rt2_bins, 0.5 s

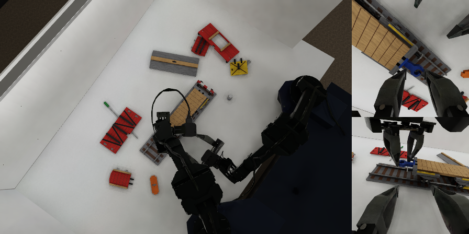R 227 91 56, 96 -3 -29, 2 -99 16, 69. L 333 128 63, 4 0 -100, -62 78 -2, 37. Camera 177 251 1280, 13 -17 -98, -80 -60 0

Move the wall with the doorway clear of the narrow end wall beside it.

0 128 128 128 128 128 128 0 127 127 154 128 128 129 123
